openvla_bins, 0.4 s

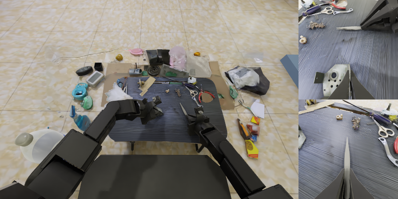R 195 86 663, -30 -41 86, 94 -31 17, 8. L 42 65 642, 74 15 66, 26 83 -49, 2. Base. Camera 633, 0 -50 -86

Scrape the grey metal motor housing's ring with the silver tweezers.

128 128 128 128 128 128 72 127 131 131 126 126 129 73 128 128 128
